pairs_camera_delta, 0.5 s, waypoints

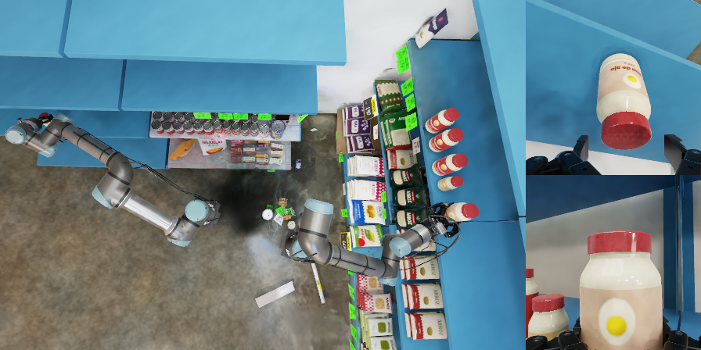R 818 155 1179, 88 -46 14, 48 86 -16, 70. L -1211 -311 1537, -28 -43 86, -92 37 -12, 80. Camera 1656, 5 -20 -98

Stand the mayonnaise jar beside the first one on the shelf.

R: position x=-26 y=+9 z=-21 rotation rx=-0.1 ry=+0.1 rz=-0.3 grip=-40 | L: position x=+2 y=+21 z=-22 rotation rx=-0.1 ry=-0.1 rz=+0.1 grip=+1
